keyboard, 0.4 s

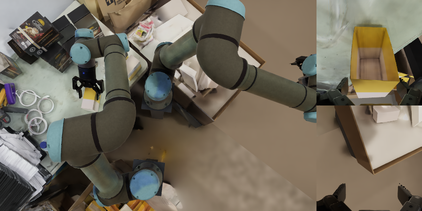R 626 987 323, -8 93 36, -41 -36 84, 88. L -335 1075 223, -8 66 -75, 99 -3 -14, 83. Camera 1172, 0 99 17, 100 0 0

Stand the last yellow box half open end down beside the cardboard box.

L> r1 s3 i13 q1 l2
